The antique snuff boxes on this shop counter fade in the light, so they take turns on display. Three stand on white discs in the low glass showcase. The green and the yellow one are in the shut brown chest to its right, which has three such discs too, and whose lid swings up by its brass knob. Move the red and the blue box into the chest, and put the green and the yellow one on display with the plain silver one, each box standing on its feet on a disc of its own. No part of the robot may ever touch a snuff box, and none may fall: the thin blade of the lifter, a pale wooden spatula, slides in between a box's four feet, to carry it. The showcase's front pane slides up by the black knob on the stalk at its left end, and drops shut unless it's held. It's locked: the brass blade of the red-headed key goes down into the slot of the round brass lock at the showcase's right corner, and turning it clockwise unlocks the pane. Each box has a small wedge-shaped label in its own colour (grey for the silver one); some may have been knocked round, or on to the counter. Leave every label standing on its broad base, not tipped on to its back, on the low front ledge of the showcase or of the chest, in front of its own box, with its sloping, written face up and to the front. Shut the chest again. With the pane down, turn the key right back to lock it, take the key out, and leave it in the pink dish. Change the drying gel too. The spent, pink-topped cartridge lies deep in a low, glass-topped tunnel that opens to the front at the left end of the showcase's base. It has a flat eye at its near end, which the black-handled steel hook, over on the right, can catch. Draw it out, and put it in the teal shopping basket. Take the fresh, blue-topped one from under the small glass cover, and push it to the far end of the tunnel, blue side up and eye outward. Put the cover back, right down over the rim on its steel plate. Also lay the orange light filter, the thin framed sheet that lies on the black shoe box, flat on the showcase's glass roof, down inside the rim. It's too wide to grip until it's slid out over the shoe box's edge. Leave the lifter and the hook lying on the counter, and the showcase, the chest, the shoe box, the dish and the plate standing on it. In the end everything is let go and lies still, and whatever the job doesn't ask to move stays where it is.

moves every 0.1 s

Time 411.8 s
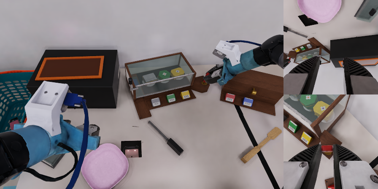C551 R562634377450580534556500583022 L461600305514577562402500522048

R499500499500500500490
R499500499500505500490
R500500499500508500490
R500500499500510500490
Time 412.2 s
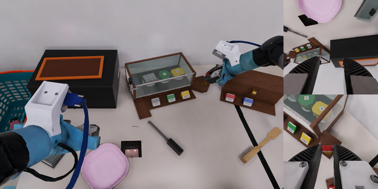C551 R562634377452580537560499580022 L461600305514577562402500522048

R500500499500508501490
R500500499500505501490
hold
hold
